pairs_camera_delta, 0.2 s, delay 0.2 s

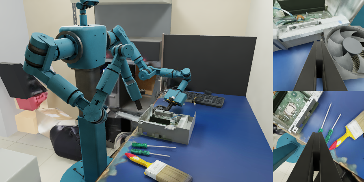R 14 81 1069, 34 87 36, 21 30 -93, 0. L 217 132 1483, -55 75 -36, -76 -27 60, 0. Camera 671, 0 -94 -34

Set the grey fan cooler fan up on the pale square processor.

L: position x=-2 y=-1 z=+3 rotation rx=+0.2 ry=-0.2 rz=+0.3
